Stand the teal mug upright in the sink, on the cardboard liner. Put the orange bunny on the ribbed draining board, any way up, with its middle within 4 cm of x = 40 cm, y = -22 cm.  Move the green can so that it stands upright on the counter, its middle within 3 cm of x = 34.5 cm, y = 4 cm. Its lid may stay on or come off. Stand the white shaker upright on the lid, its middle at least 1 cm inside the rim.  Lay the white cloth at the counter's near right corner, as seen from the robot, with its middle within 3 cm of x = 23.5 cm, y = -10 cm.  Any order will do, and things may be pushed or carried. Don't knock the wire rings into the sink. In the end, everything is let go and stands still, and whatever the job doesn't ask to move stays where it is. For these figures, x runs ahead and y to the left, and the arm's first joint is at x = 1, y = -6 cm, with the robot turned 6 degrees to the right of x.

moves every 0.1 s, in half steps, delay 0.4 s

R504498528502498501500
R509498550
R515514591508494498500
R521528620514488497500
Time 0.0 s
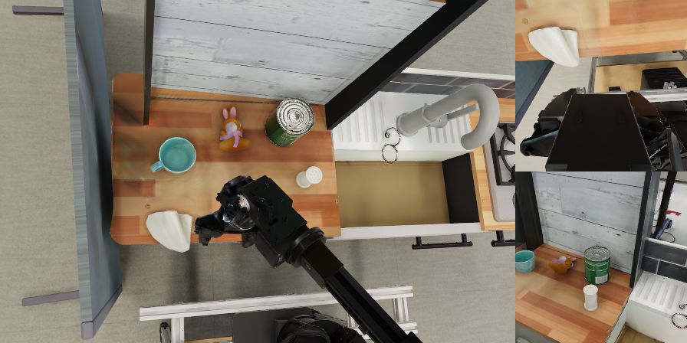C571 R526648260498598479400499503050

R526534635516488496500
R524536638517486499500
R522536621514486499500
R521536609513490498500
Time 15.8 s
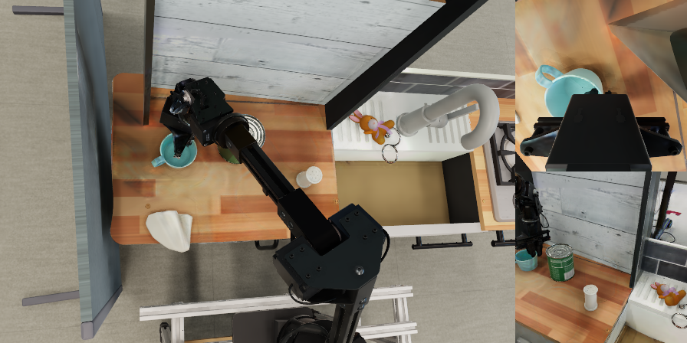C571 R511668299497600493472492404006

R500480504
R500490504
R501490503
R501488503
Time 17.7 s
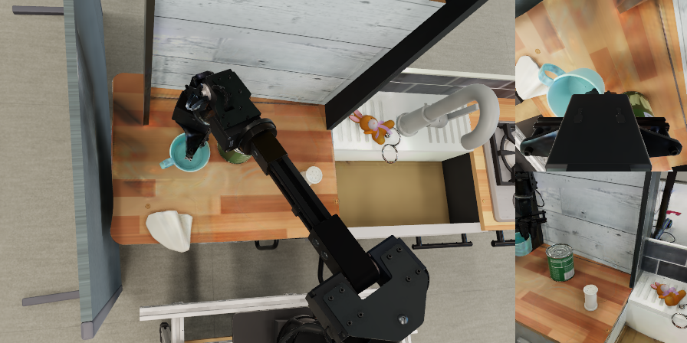C571 R517650293497600492463491407005

R630502478503544499495
R632510482501542498495
R633524485498542499495
R632534487500540500495
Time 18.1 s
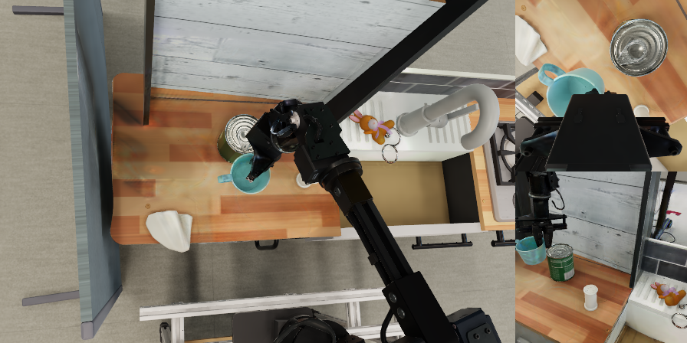C571 R541644286493599492438490422005

R632544487500542500495
R628550486498542499495
R617568485496542500495
R611580488497542501495
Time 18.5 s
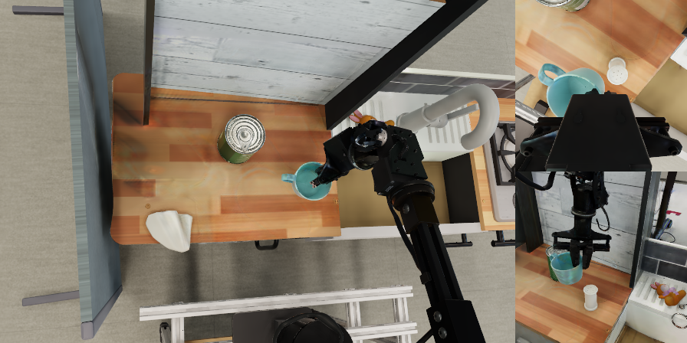C571 R567646284491600497417491446005

R592598491496540502495
R573612491496540502495
R551618493497530501495
R534618495499522502495
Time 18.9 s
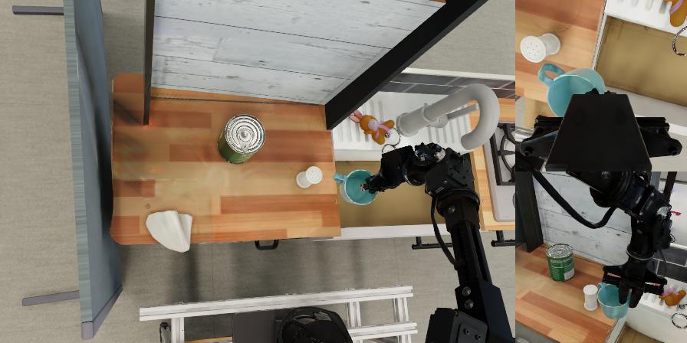C571 R589654283492600500405492470005

R515598495498514503495
R505580496496508502495
R503554499
R501538498
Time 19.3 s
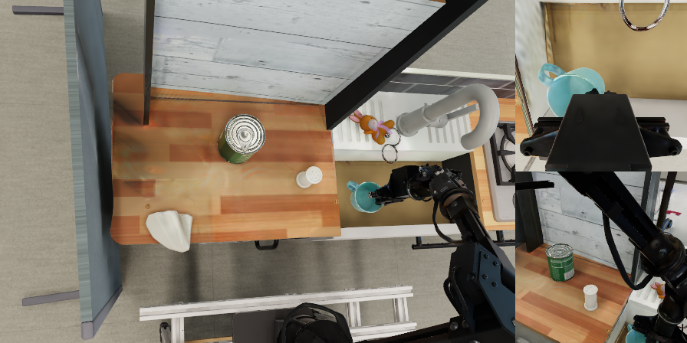C571 R606676281492600499401492493005

R502520501502502501525
R502514501503502499525
R498512496499500502517
R503504499
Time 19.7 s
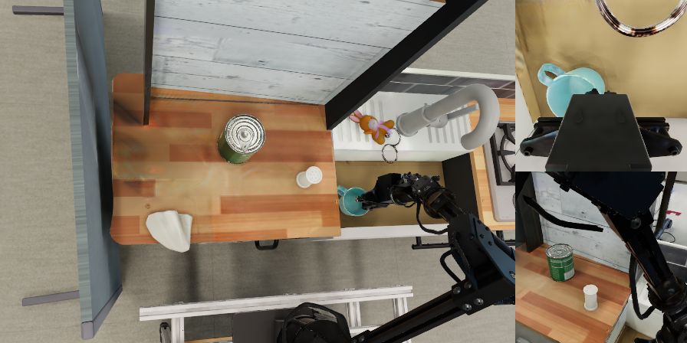C571 R607691281491600498400491500005

R499506497
R501504498
hold
hold
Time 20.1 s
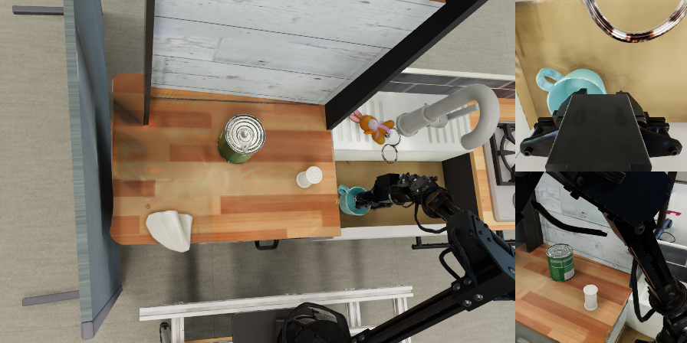C571 R608693282491600499400491501029

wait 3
R500466500
R500430500
R480398506500500496520
R460386511501498494520
R430386516500494496510
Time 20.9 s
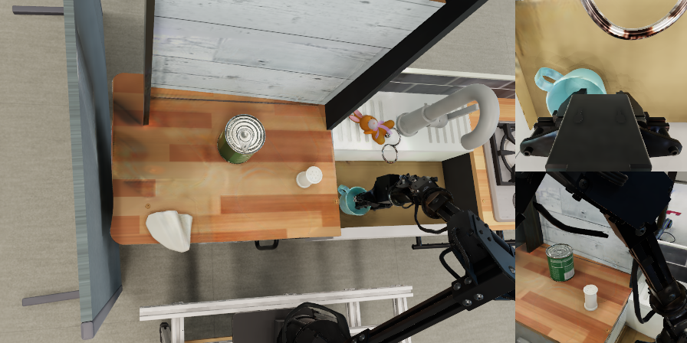C571 R608694281491600499400491502029

R405392517499492495500
R391400518500488493500
R384410518501488491500
R387444513499488490500
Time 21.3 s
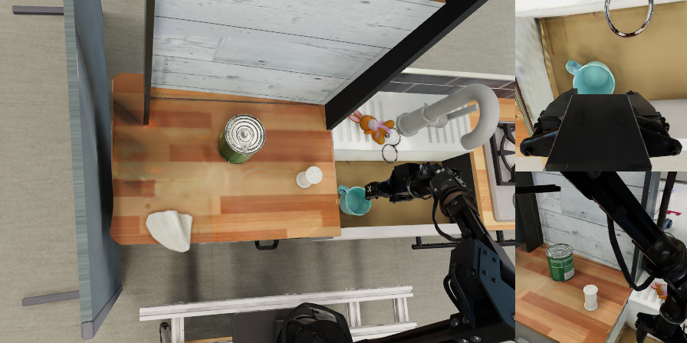C571 R604673284492600502400492504048

R391474511501486491500
R423512503499490495500
R453536497496492495500
R480528495496496495500
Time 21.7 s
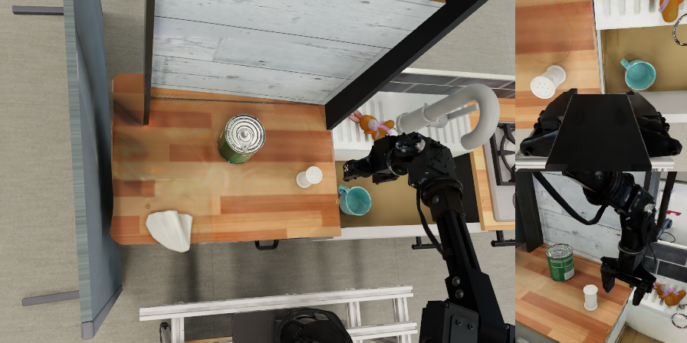C571 R585656288495600502400494501048

R494514491
R497504493
R499504495
R499502495
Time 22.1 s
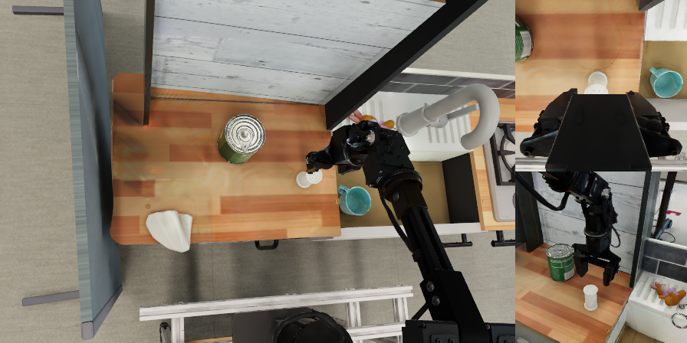C571 R569656290498600502400498495048

R499502495
R498502496
R498502496
hold
hold
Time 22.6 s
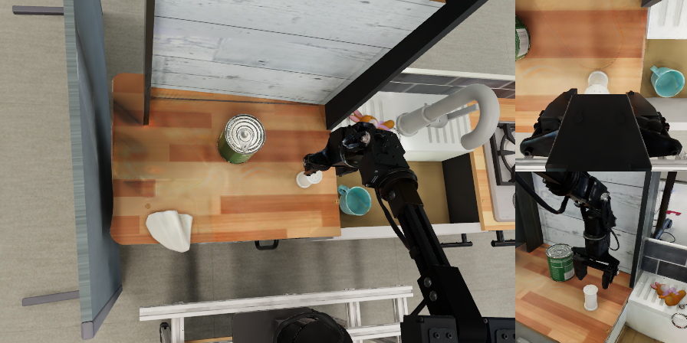C571 R568657290499600501400499494048

hold
R500520500
R500540500
R500546496
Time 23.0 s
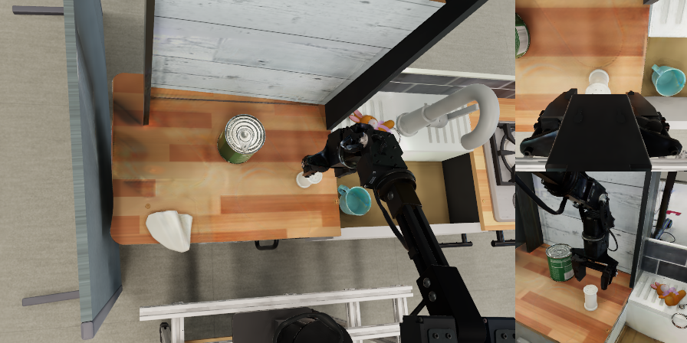C571 R568657289499600500400499494048

R500544496
R501524498499502502460
R501510498499502502460
R500502500499502502466
R500502500499500502472
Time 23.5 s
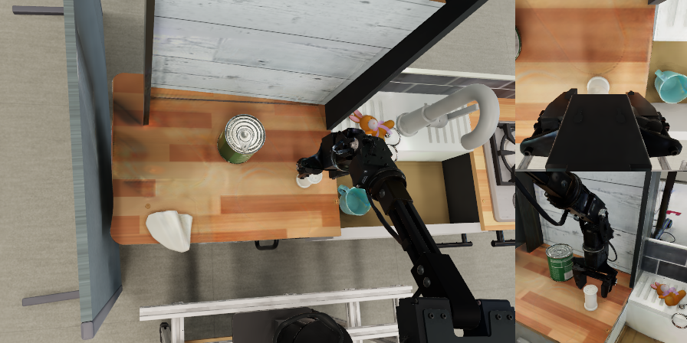C571 R568664290499600502400500494048

R501500498500500500472
R501500498500500500472
R501474498
R501444498
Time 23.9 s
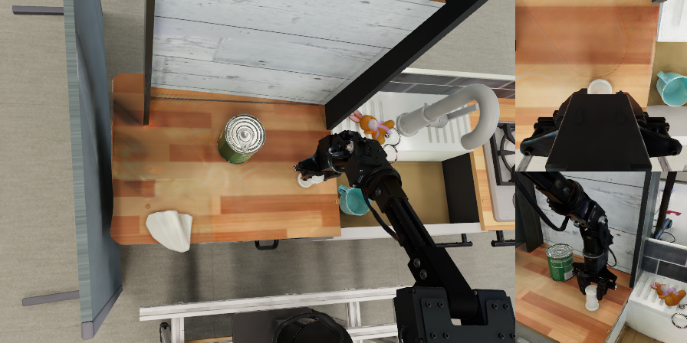C571 R568666290499600501400500494028

R500438504
R500448507
R501468510
R502484508
R501492505
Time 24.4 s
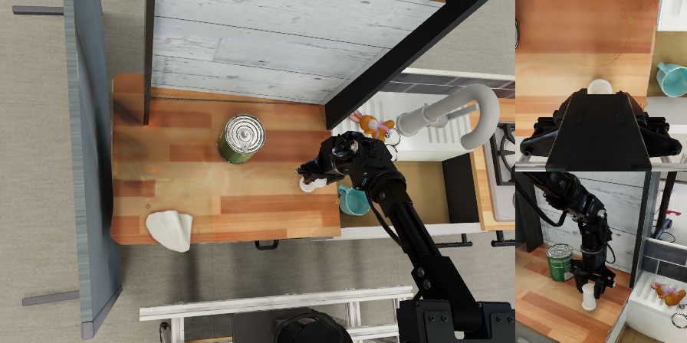C571 R568662287499600498400499494028

R501490505
R501490505
R499490506
R500494504
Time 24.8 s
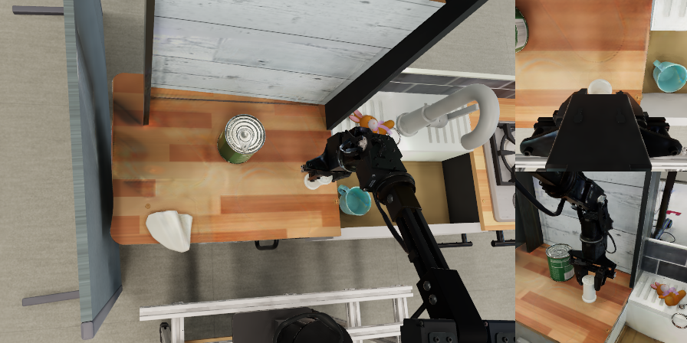C571 R568658288499600499400499494028

hold
hold
hold
R490480505
R478464510
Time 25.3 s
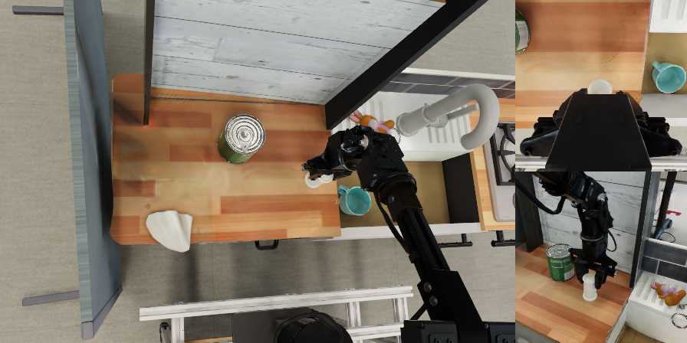C571 R568657288499600500400499494028

R448444524
R421436534
R404442542
R394452543
R404478538
R416500534
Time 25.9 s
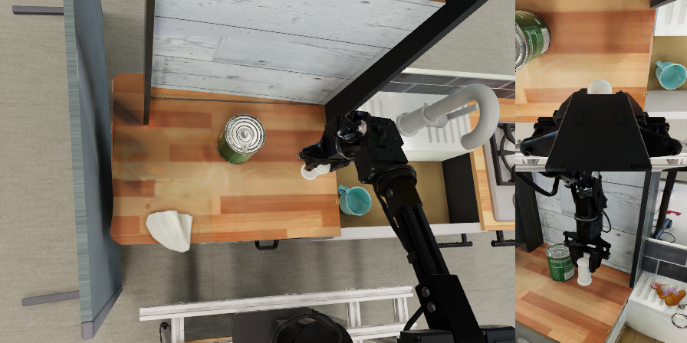C571 R564650290499600498400499496028

R447536522
R468566511
R488562504
R497544498
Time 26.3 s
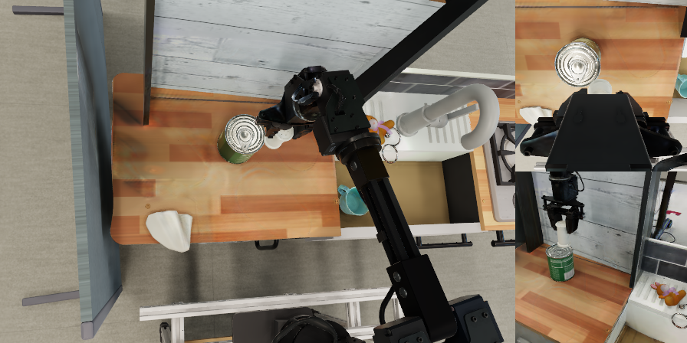C571 R542638300499600502400499494028

R499526495
R499516495
R500514496
R499512495
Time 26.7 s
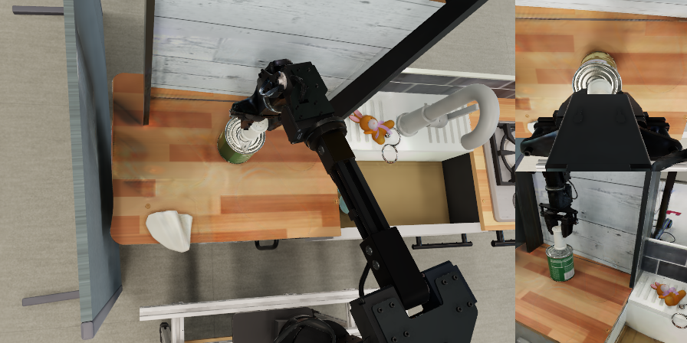C571 R537645303499600502400499493028

R499512495
R499510497
R499508497
R499506497
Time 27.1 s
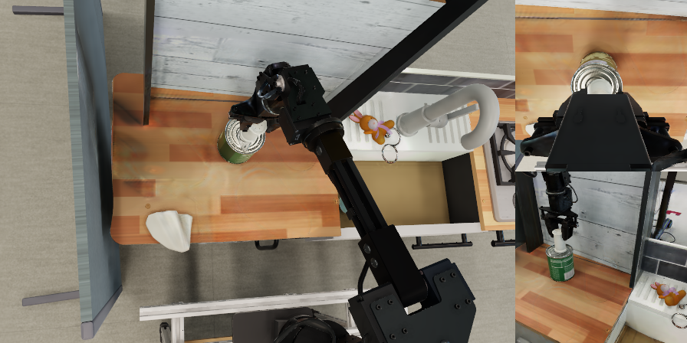C571 R537647303499600502400499493028

hold
hold
R500502500498500499522
R501502498498500499522
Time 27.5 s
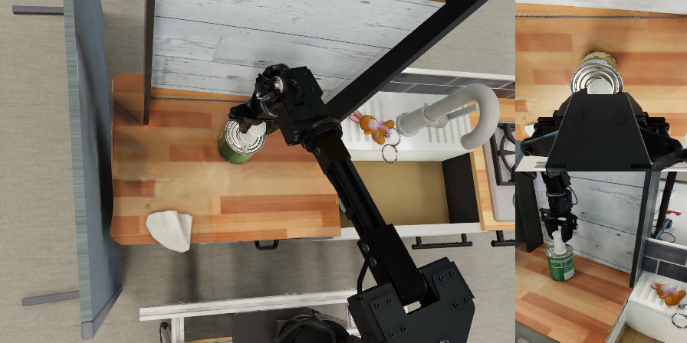C571 R537648303499600501400499494028

R500500500500500500517
hold
hold
hold
hold
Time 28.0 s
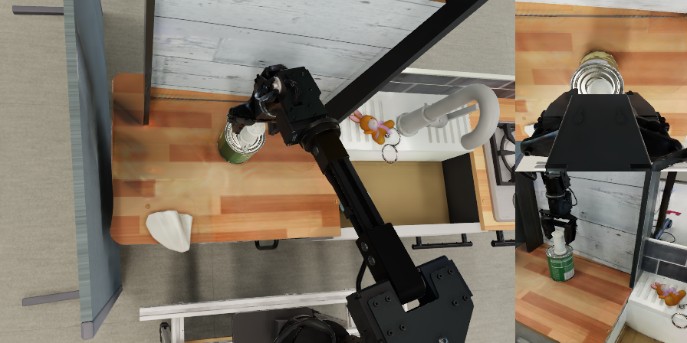C571 R537648303500600501400500494048

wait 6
R500466500
R500428500
R495420497502500501475
R490424497505500503475
R473468467503500502487
R457502444
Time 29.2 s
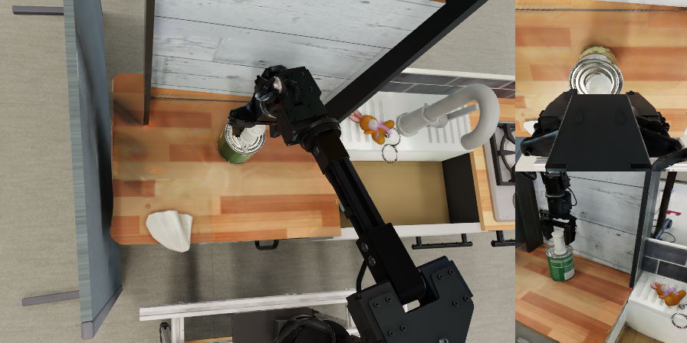C571 R537646301500600497400500494048

R439540419
R429568408
R427578404
R428580410
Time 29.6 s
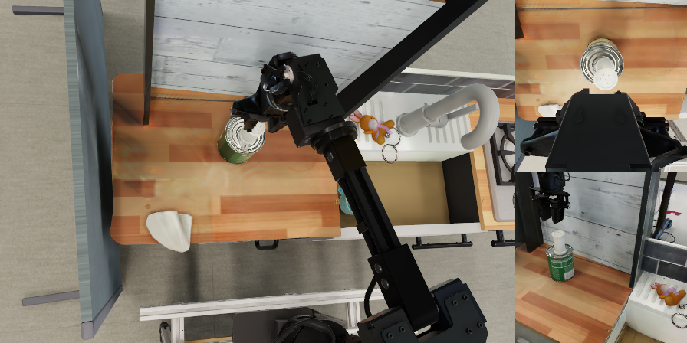C571 R534635298499600500400499495024

R432586412
R435590414
R453590434495496497500
R469586455
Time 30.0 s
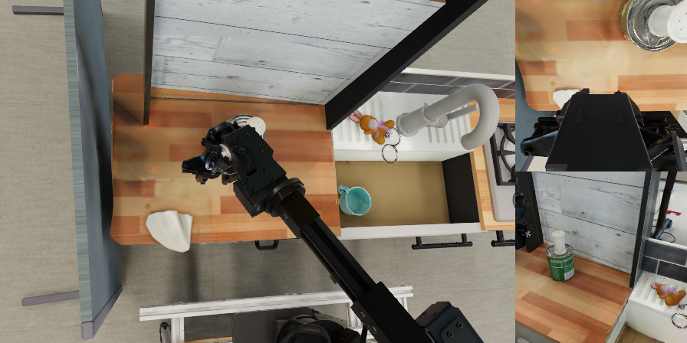C571 R519649280499600501400499496024

R486568477
R500550488
R500524496
R502510497
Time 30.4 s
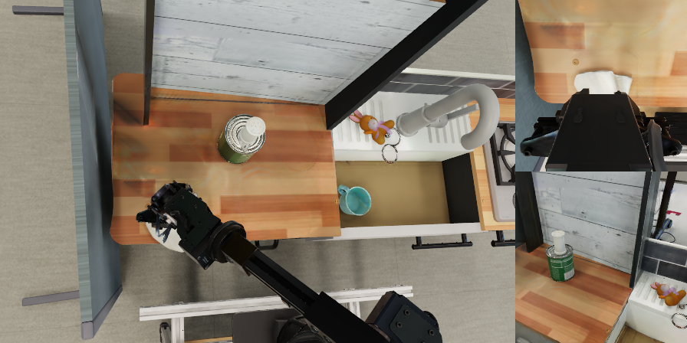C571 R507666267498600502400498493024

R502506497
R500508496
R502506497
R502506497
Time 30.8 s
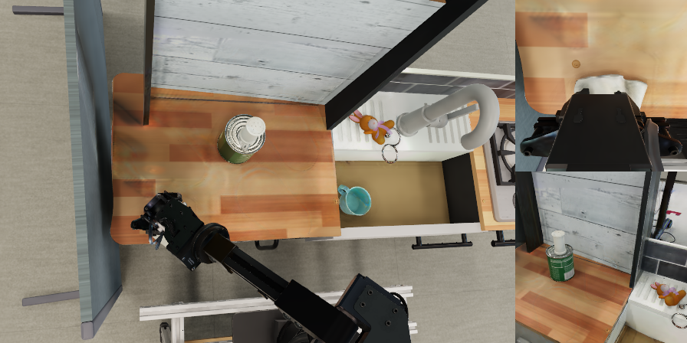C571 R506673265499600501400499493024

R500506496
R501506498
R501504498
R502504497
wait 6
R510504503
R518506509
R538504518
R558504524
R576502530
R585504530499502495500
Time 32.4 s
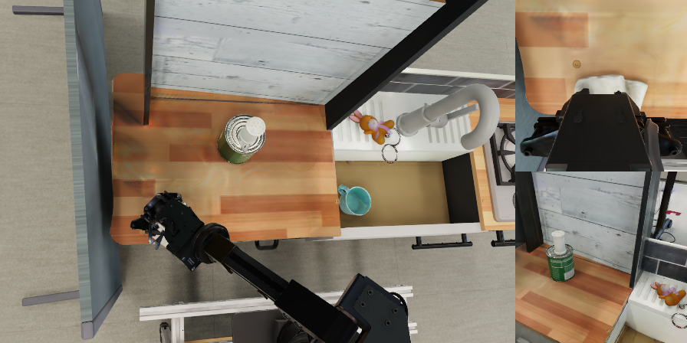C571 R506673265498600501400498493024

R585504526
R585502521
R586502517
R588502514
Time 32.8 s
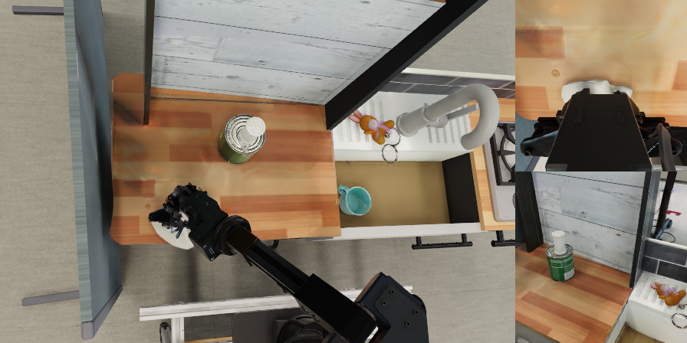C571 R513673269495600501400495494023

R587500511
R587500506
R585502503
R575492511
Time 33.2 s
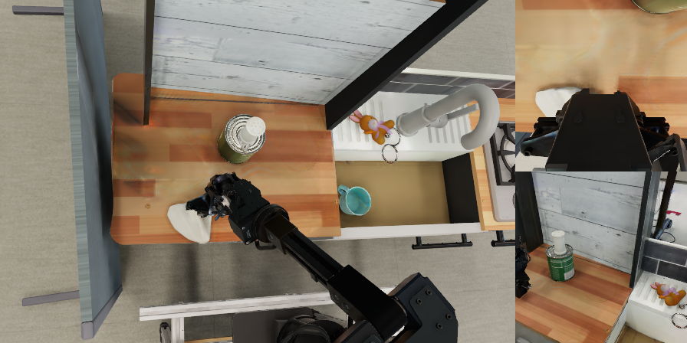C571 R527673274495600502400495494024

R579492506
R579492501
R578492498
R579494497
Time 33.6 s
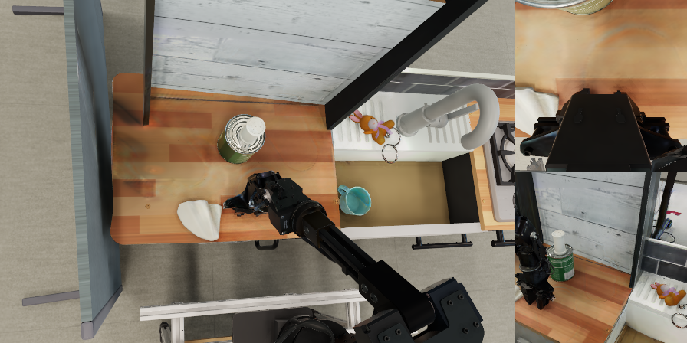C571 R542675274498600500400498494024

R579494494
R578494491
R573494488
R571492487
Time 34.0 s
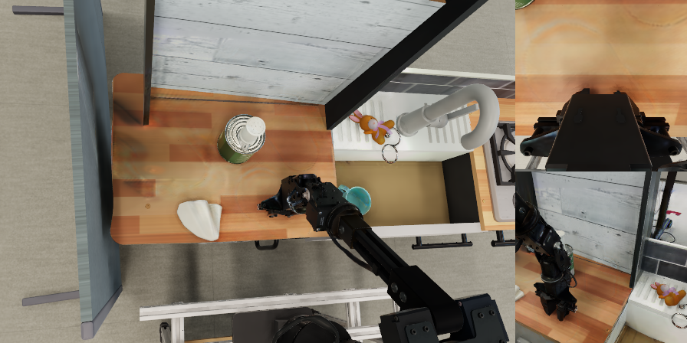C571 R557675274498600500400498494024

R557494488
R545492492
R525478497
R516464500
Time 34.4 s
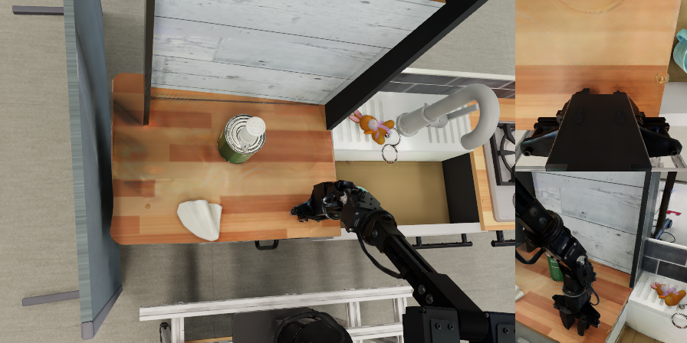C571 R570675272498600500400498495023

R511452505
R513444510508498495500
R512460512508498495500
R512476512507498497500
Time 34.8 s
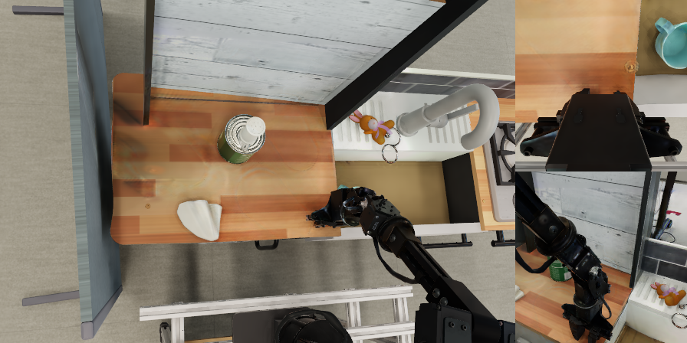C571 R576674270498600499400498497023

R511484509505496496500
R511484509505498496500
R510484511507498497500
R511484509507496497500
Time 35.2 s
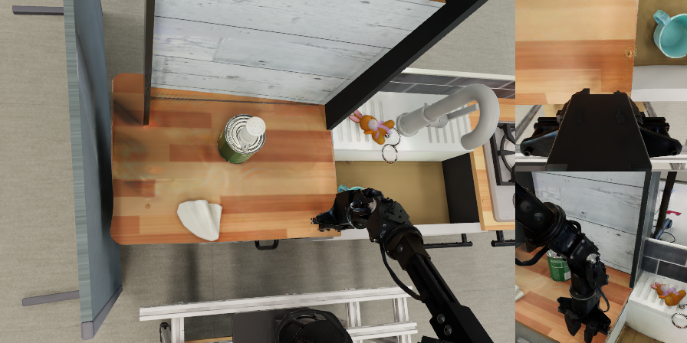C571 R576669268498600498400497496023

R509488508
R506492506
R504496505
hold
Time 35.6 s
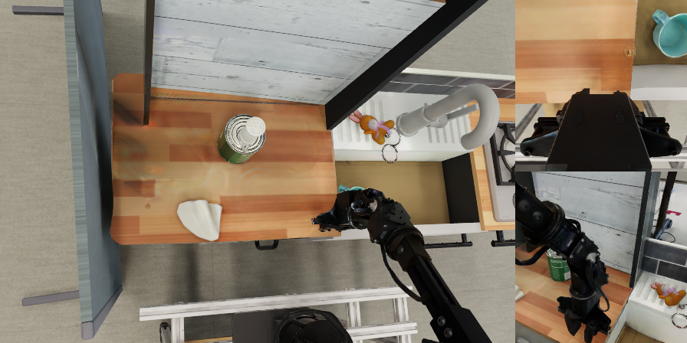C571 R576668268498600498400498496023

hold
hold
R476492502500496500518
R452484501500492500518
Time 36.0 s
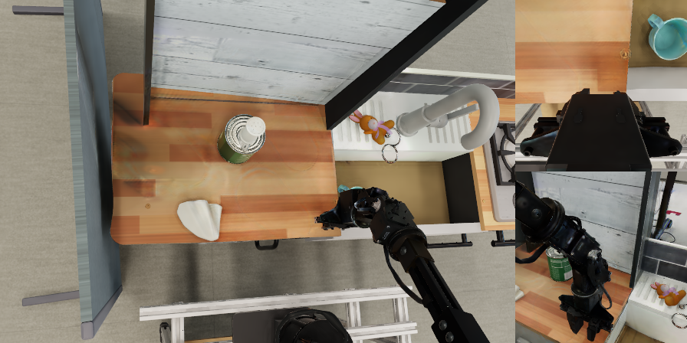C571 R577667269499600499400499495023

R412484503500466500509
R382488501500444500500
R366490501500428500500
R363494499500420500500
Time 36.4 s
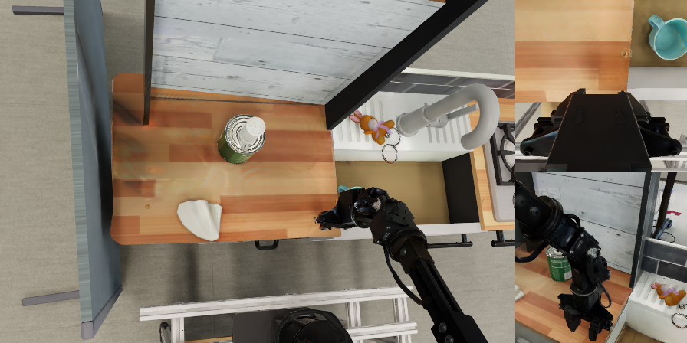C571 R575666269499600500400499493036

R363496499500418500500
R364500497497416498500
R367504496497418498500
R368506497497418501500
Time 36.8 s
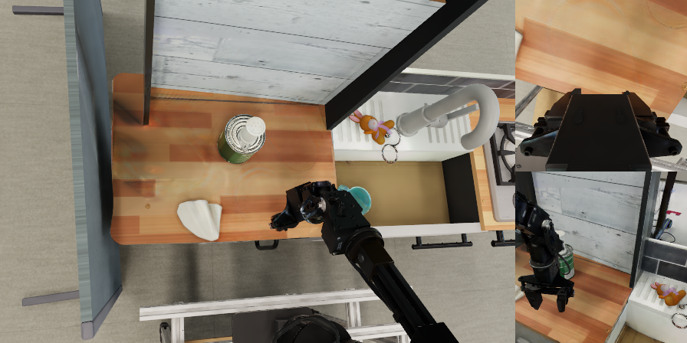C571 R552663269499600501411499455041

R386514494497428498500
R400518495498438499500
R432532492497460498500
R459544491497478498500
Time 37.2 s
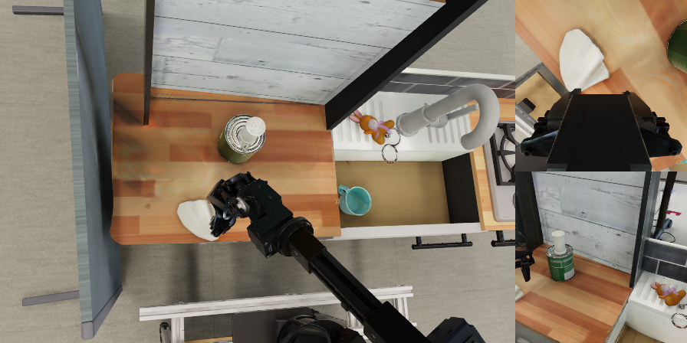C571 R525662270499600501452501412041

R479532492497488498500
R491514495
R493504496
R495504497
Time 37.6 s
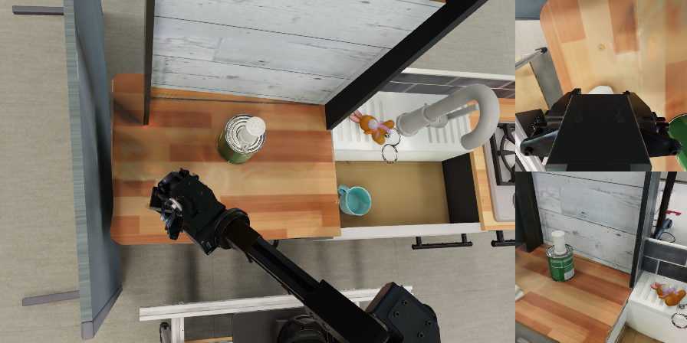C571 R509665269501600501489501401041

R496504495
R494504494
R496504495
R498504496
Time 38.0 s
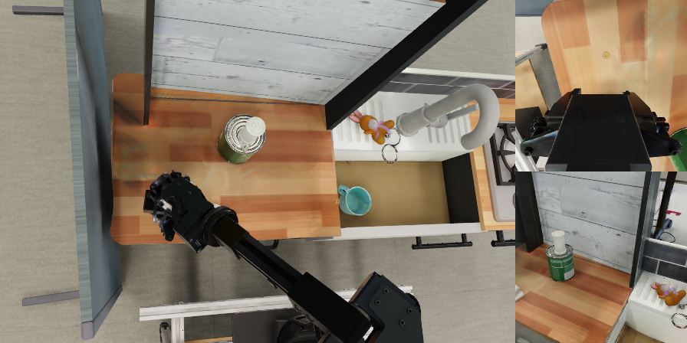C571 R508668269502600500492500400041

hold
hold
hold
R500516500
R500532500
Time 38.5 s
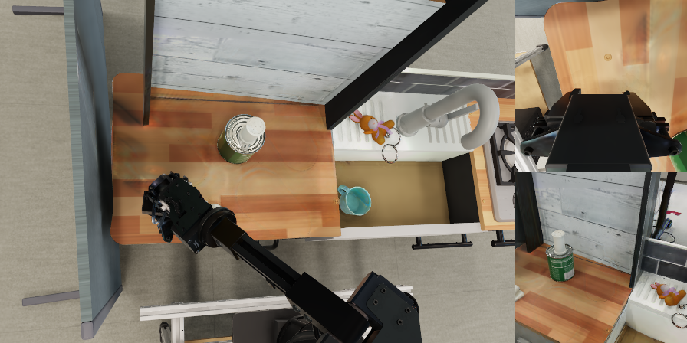C571 R508668268502600500492500400041

R509534496
R516530496
R527516498
R539508493
R558502498
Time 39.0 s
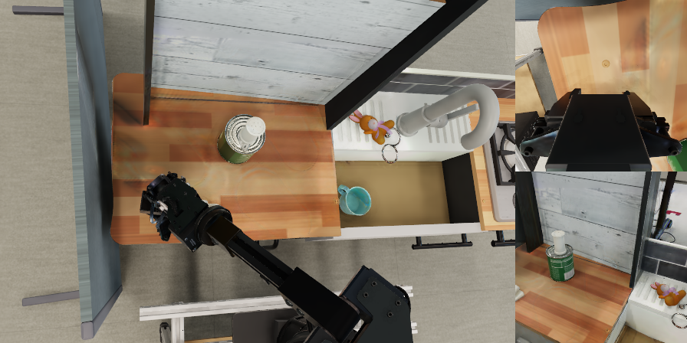C571 R507671269501600501492501400041

R573498507
R591498508
R604496509
R609496510500506500500
